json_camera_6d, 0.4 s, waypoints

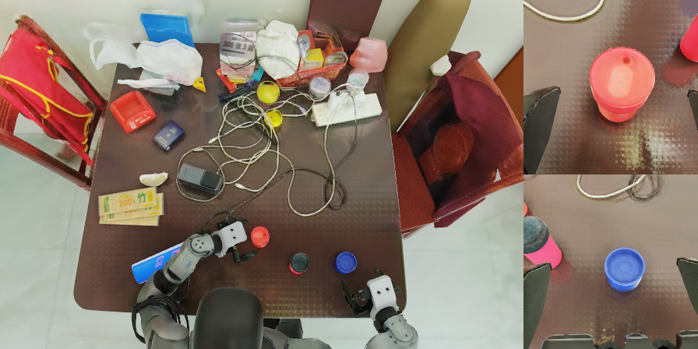R 241 254 916, -29 -50 81, 95 -29 16, 82. L -31 171 1023, 78 -4 63, 31 89 -33, 82. Camera 1108, 0 -35 -94
{"right": {"position": [0.241, 0.254, 0.916], "rotation": [-0.154, -0.815, -0.559, 0.945, -0.286, 0.157], "gripper": 0.082}, "left": {"position": [-0.031, 0.171, 1.023], "rotation": [0.546, -0.452, -0.705, 0.312, 0.891, -0.330], "gripper": 0.082}}

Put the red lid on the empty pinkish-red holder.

{"right": {"position": [0.241, 0.254, 0.916], "rotation": [-0.155, -0.815, -0.559, 0.945, -0.287, 0.156], "gripper": 0.082}, "left": {"position": [-0.009, 0.171, 1.045], "rotation": [0.547, -0.453, -0.704, 0.317, 0.891, -0.327], "gripper": 0.082}}
